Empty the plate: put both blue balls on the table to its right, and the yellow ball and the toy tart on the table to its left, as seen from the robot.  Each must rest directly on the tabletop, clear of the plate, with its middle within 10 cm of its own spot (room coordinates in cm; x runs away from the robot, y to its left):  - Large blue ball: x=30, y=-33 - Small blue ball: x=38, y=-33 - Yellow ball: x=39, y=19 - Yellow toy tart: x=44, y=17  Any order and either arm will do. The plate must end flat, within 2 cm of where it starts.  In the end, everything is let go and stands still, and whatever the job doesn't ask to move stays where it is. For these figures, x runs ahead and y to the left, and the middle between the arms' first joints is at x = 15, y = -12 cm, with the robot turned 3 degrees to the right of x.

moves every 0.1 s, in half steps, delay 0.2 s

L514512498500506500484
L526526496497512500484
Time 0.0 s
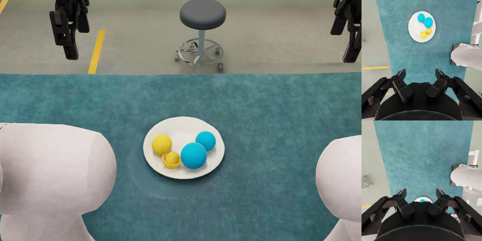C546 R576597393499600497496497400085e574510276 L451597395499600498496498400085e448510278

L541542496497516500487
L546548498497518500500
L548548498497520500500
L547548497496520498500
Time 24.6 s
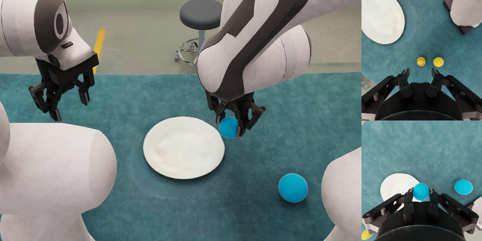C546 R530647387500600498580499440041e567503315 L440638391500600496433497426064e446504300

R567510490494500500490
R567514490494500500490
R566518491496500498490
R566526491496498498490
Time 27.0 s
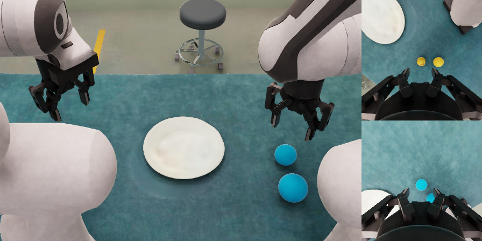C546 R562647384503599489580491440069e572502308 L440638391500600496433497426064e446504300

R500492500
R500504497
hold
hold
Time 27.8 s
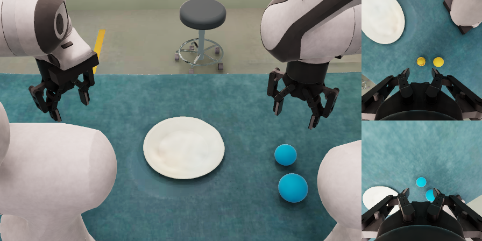C546 R562638385502599488580491440069e573503299 L440638391500600496433497426064e446504300

hold
hold
hold
hold
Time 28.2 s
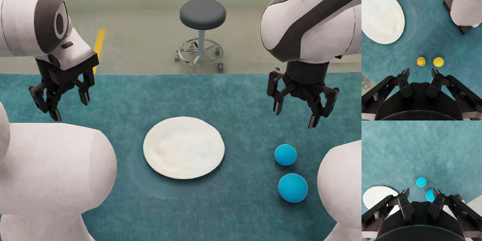C546 R562638385502599488580491440069e573503299 L440638391500600496433497426064e446504300

hold
hold
hold
hold
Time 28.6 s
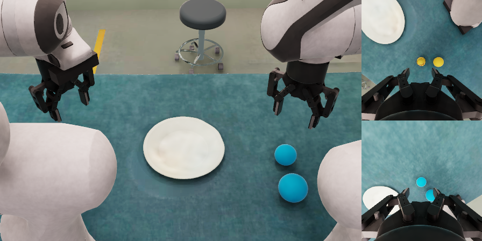C546 R562638385502599488580491440069e573503299 L440638391500600496433497426064e446504300

done
